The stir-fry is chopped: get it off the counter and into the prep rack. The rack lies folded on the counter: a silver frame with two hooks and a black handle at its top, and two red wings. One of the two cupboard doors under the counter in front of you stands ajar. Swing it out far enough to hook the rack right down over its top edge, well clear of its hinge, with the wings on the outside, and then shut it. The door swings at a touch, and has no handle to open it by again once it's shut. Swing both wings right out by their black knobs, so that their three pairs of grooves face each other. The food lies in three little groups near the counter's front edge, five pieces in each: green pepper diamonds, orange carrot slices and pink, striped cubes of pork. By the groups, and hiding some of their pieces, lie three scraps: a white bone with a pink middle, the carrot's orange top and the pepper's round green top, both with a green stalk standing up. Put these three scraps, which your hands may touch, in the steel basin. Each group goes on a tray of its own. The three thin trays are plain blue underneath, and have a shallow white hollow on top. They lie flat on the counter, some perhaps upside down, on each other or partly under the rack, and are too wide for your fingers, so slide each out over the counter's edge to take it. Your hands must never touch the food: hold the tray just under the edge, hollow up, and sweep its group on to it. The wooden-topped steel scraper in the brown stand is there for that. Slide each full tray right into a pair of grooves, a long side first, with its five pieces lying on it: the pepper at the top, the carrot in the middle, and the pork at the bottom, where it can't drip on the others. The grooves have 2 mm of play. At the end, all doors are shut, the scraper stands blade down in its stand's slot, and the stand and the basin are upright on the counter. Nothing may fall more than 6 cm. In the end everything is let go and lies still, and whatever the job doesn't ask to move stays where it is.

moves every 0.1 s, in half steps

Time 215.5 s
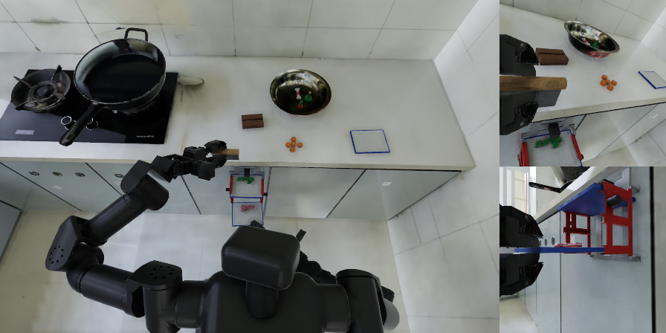C563 R502800335427499569499600500007e599745249 L478717378562556556499571430020e383698279

R497502531499508497493
R493500542500510500493
R490500550500510500493
R495500558500506500493
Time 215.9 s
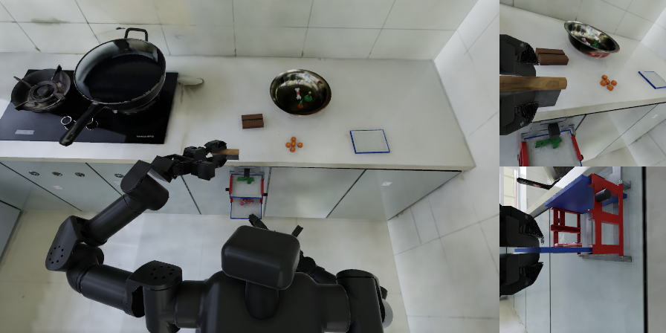C563 R500800342431500572500600500007e596747251 L478717378562556556499571430020e383698279

R504500559
R507500556
R503500552
R502500539e484504514
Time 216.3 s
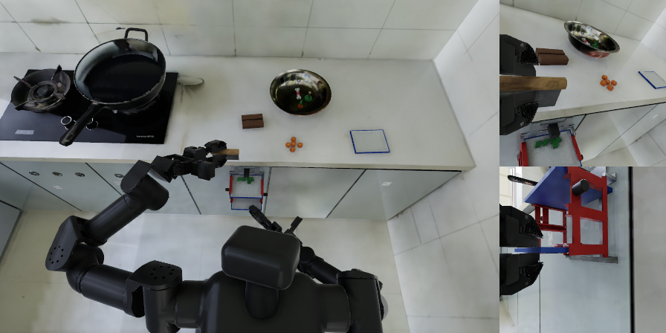C563 R500800353431500573500600500007e592748258 L478717378562556556499571430020e383698279

R503500530e486504508
R503502521
R504500517
R504500509
